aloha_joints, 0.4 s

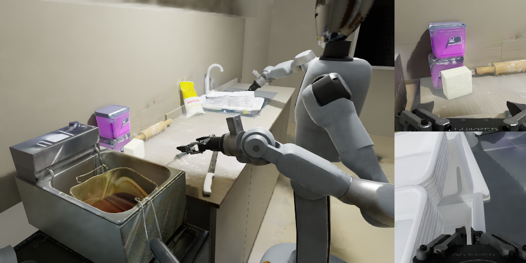R joints -153 -20 84 36 92 -25 -52, 561 -712 173, 66 21 -72, 4 -97 -24, 8. L joints 108 -61 -76 -135 -42 35 23, 423 345 292, 93 -24 -27, -25 -97 -3, 102. Camera 10 1097 685, 41 -83 -37, -90 -44 0
[1.889, -1.068, -1.333, -2.360, -0.725, 0.617, 0.395, 1.00, -2.676, -0.347, 1.464, 0.620, 1.601, -0.431, -0.904, 0.08]

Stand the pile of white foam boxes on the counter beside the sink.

[1.889, -1.068, -1.333, -2.360, -0.725, 0.617, 0.395, 1.00, -2.619, -0.320, 1.463, 0.658, 1.561, -0.461, -0.899, 0.02]
